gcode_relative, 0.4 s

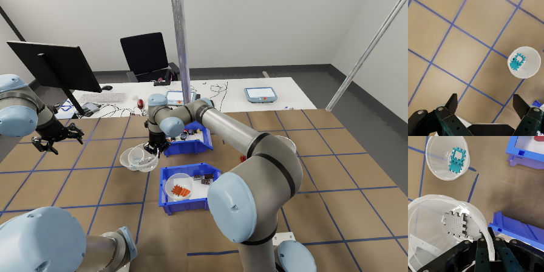R 457 137 219, -16 19 -97, 34 -91 -23, 7. L 425 472 348, 4 2 -100, 52 -85 0, 90. Camera -48 -67 901, 67 -4 -74, -6 -100 0

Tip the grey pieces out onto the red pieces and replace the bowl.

T1 G91 G1 X24.7 Y-129.9 Z4.1 A-5.2 B0.8 C-22.2 S6.5
